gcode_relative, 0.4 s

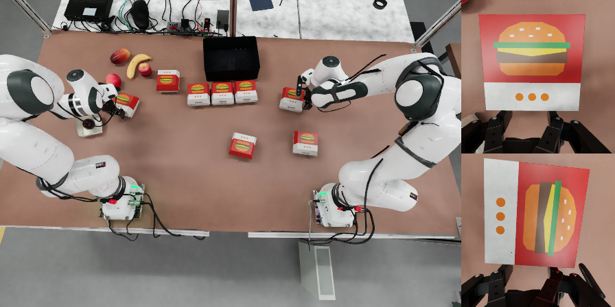R 522 -421 30, 3 -2 -100, 99 -12 3, 60. L 404 627 36, 2 1 -100, -25 -97 -1, 59. Camera -143 -2 1133, 30 0 -95, 3 -100 1

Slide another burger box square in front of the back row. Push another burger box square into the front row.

T1 G91 G1 X15.5 Y8.1 Z-0.2 A-0.3 B-0.1 C10.9 S60.4
T2 G91 G1 X-6.1 Y1.1 Z46.8 A0.0 B0.0 C0.0 S58.6
